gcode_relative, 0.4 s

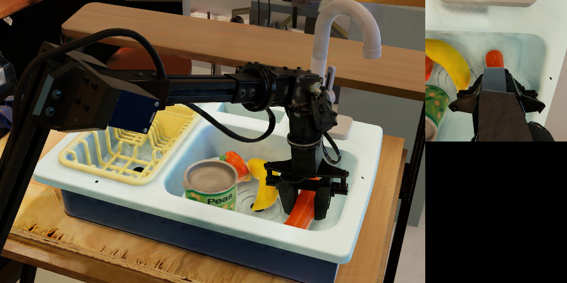R 364 -213 42, -3 -14 -99, 3 -99 14, 25. Camera -172 -312 513, 76 31 -58, 38 -92 0

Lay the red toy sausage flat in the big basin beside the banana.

G91 G1 X0.3 Y0.3 Z0.1 A0.0 B0.0 C0.0 S18.7
